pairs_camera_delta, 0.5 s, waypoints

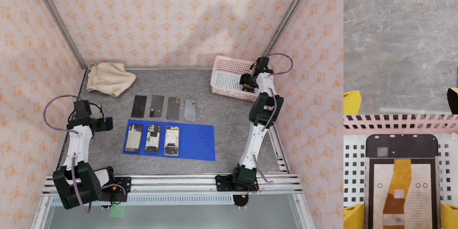R 478 -192 1156, 12 2 99, 96 24 -12, 74. L -357 48 934, -6 2 100, 99 -8 6, 86. Camera 945, 2 -50 -86

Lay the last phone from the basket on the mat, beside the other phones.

R: position x=-10 y=-42 z=-81 rotation rx=+7.7 ry=+1.8 rz=-0.6 grip=-17 | L: position x=+0 y=+0 z=+0 rotation rx=-0.1 ry=+0.0 rz=+0.0 grip=-1
